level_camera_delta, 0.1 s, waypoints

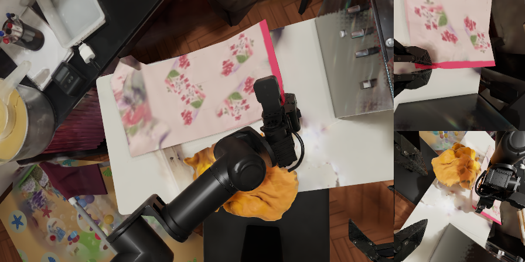R 196 616 -144, -39 87 29, 73 10 68, 95. L 50 800 90, 8 87 49, 96 -21 20, 9. Camera 884, -24 97 -1, 97 24 0

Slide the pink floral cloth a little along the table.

R499499501500500500500 L505515500500500500491
